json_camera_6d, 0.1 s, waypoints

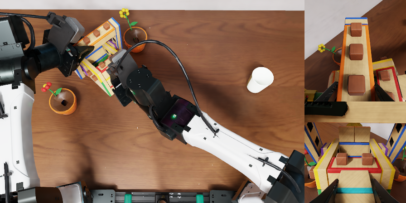R -97 -81 690, -61 -52 60, 74 -64 21, 32. L -171 -146 658, 62 -40 68, 67 72 -19, 31. Camera 901, 0 -34 -94
{"right": {"position": [-0.097, -0.081, 0.690], "rotation": [-0.276, -0.574, -0.771, 0.743, -0.636, 0.208], "gripper": 0.032}, "left": {"position": [-0.171, -0.146, 0.658], "rotation": [0.414, -0.566, -0.713, 0.667, 0.722, -0.186], "gripper": 0.031}}

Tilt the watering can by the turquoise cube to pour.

{"right": {"position": [-0.092, -0.080, 0.683], "rotation": [-0.248, -0.566, -0.786, 0.745, -0.630, 0.219], "gripper": 0.030}, "left": {"position": [-0.163, -0.131, 0.664], "rotation": [0.369, -0.618, -0.694, 0.664, 0.698, -0.268], "gripper": 0.000}}
